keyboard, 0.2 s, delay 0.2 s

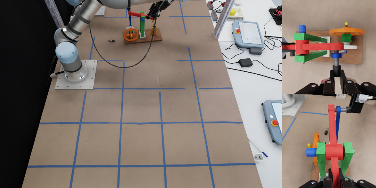R 47 841 1138, -73 68 -10, -14 0 99, 13. L -87 786 1165, 28 95 -11, -95 26 -17, 13. Camera 1018, 0 86 51, 100 0 0

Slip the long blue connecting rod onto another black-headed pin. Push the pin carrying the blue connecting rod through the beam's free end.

R> x13 L> d1 f1 s1 k1 e1 x13
